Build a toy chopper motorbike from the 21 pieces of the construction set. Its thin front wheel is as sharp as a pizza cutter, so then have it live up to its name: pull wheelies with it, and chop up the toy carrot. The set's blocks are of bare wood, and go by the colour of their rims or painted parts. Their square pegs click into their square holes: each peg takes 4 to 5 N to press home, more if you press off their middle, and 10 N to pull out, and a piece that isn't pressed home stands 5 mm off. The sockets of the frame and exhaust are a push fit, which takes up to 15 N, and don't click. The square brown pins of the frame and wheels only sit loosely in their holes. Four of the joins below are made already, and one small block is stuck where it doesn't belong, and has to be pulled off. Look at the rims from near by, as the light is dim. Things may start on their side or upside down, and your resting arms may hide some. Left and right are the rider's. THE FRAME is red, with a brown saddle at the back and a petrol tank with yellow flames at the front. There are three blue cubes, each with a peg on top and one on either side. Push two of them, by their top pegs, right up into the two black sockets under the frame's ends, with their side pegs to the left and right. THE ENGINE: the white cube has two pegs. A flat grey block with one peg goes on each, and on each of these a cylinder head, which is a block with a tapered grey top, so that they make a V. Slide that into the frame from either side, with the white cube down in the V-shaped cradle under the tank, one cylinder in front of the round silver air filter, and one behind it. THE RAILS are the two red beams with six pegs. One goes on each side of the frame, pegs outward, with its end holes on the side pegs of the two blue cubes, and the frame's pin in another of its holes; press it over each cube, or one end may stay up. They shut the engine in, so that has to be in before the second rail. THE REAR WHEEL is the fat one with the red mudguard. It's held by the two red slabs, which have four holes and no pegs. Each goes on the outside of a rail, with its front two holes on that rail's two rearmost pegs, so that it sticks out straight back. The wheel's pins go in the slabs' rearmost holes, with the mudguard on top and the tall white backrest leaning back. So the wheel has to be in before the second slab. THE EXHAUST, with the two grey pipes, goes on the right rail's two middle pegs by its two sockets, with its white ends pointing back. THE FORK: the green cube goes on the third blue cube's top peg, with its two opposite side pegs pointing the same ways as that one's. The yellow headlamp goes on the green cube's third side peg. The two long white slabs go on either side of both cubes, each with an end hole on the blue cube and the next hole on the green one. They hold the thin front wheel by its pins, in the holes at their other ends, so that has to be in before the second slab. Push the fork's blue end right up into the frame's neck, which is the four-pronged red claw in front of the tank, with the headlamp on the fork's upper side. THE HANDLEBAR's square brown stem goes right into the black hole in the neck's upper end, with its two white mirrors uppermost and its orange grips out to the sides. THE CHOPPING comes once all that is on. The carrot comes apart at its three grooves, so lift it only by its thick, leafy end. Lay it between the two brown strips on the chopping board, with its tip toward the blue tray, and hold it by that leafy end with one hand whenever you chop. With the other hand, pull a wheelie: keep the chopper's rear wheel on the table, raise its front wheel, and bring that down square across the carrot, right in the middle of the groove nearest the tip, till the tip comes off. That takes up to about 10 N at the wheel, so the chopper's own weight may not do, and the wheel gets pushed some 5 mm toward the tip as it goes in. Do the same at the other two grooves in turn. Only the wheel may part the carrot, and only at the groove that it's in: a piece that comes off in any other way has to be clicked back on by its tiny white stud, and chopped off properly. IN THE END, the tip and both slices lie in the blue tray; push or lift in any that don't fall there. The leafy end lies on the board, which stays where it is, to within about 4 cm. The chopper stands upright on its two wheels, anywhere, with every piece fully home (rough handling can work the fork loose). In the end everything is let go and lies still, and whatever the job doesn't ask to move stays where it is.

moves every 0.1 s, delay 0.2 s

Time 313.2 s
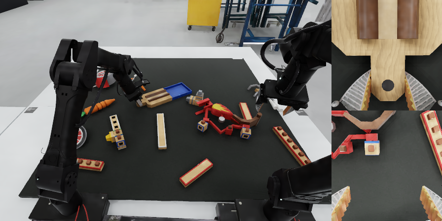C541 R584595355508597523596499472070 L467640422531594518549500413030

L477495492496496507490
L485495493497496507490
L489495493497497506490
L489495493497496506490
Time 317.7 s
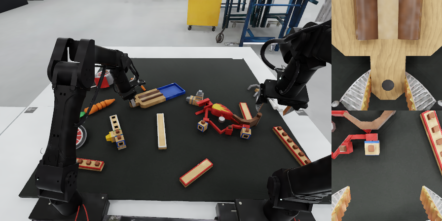C541 R584595355508597523596499472070 L460638419519598512552500415030

L532501518506503490490
L533501518506503490490
L533501518507503490490
L532501518507503490490
L532501518507503489490
L532501518507503490490
L533501518507503490490
L532501518507503489490
L532501518507503489490
L533501518507503490490
L533501518507503490490
L533501518507503489490
L533501518507503489490
L532501518507503490490
L533501518507503490490
L533501518507503489490
L532501518507503489490
L533501518507503489490
L531503515505501492490
L529504513504500495490
L529504514504500495490
L528504514504500494490
L527504515505501493490
L527505516505501493490
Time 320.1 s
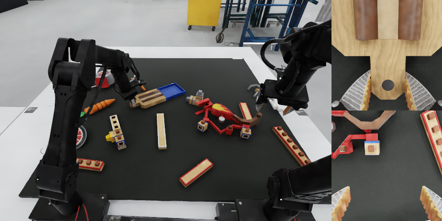C541 R584595355508597523596499472070 L460638419517598511553500415030

L527505516505501493490
L527505516505501493490
L527505516505501493490
L527505516505501493490
L525503515505501493490
L521500513506502493490
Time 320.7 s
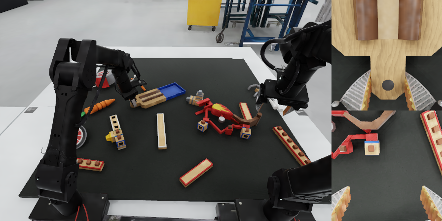C541 R584595355508597523596499472070 L462639419517598511554500416030

L516498510505503493490
L515498510505503493490
L515498510505503493490
L515498510505503493490
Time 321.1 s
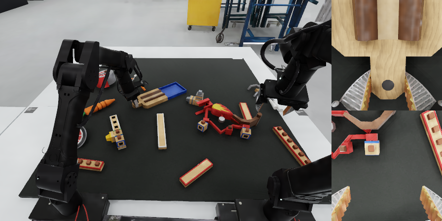C541 R584595355508597523596499472070 L463640420516598511555500417030

L515498510505503493490
L515498510505503493490
L515498510505503493490
L515498510505503493490
L517497511505503494490
L519497511505503494490
L519497511505503494490
L519497511505503494490
L518497511505503494490
L518497511505503494490
L518497511505503494490
L518497511505503494490
L516497510504503494490
L514497509504502494490
L512497508504502494490
L511497507503502495490
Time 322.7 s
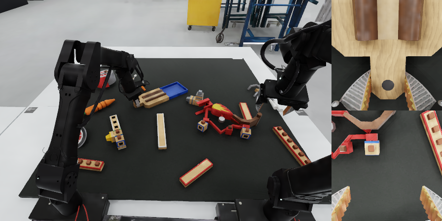C541 R584595355508597523596499472070 L464640421517598512555501416030

L511497507503502495490
L511497507503502495490
L510497507503502495490
L510497507503502495490
L509497506503502495490
L509497506503502495490
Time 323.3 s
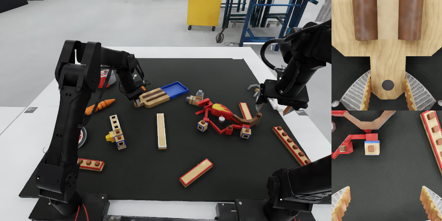C541 R584595355508597523596499472070 L465640421518598512554501416030

L508497506503502495490
L508497506503501496490
L504499503501501498490
L499500500500500500490
L499500500500500500540
L500500500500500500540
L498501499499500501534
L487505490495498504500
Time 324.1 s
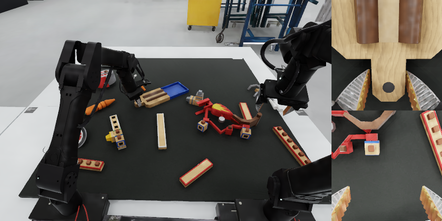C541 R584595355508597523596499472070 L467639423520597515553502416052

L483507488493498505500
L483507487493498505500
L482507487493498505500
L481500486493498505500
L480493485493497505500
L478483484493498505500
L476473483493498505500
L474469480493497505500
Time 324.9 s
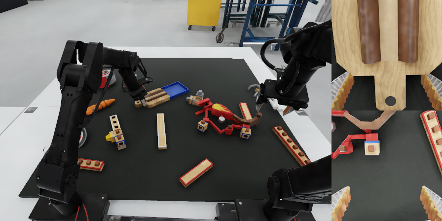C541 R584595355508597523596499472070 L470637425523596518552503415070

L470468476492497506500
L471473474491497507500
L472476476492498507500
L473481478492498507500
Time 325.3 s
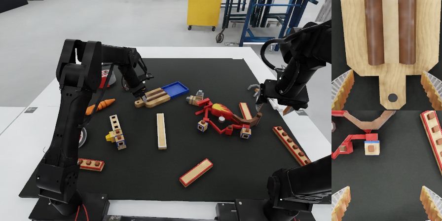C541 R584595355508597523596499472070 L471633426525595519552503415070

L472484477492498507500
L473485478492498507500
L473485478493498507500
L473485479493498507500
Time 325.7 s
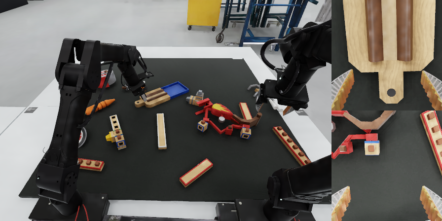C541 R584595355508597523596499472070 L471632425524595518552503415070

L473485479493498507500
L473485479493498507500
L473485479493498507500
L473485479493498507500
L474487480493498507500
L477494481493498506500
L483503482492498506500
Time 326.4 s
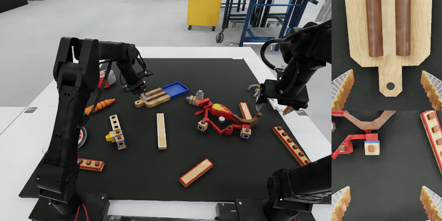C541 R584595355508597523596499472070 L469627425524595519553504415070

L488510481491499506500
L489511482491499505500
L490511483492499505500
L490510483492499505500
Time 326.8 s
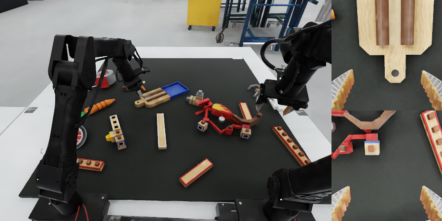C541 R584595355508597523596499472070 L467625424523595519553504416070

L490510483492499505500
L490510483492499505500
L490510483492499505500
L490510483492499505500
L491510485493500504500
L493509488494500503500
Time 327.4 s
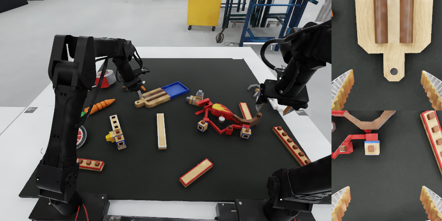C541 R584595355508597523596499472070 L466626423522596518554503416070

L495507492496500502500
L496506494497500502500
L497505495
L497505496
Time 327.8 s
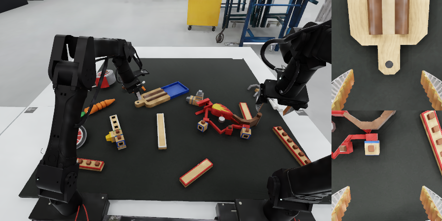C541 R584595355508597523596499472070 L465626421520597515553502415070

L497505496
L498505496
L498505496
L493504492499498500500
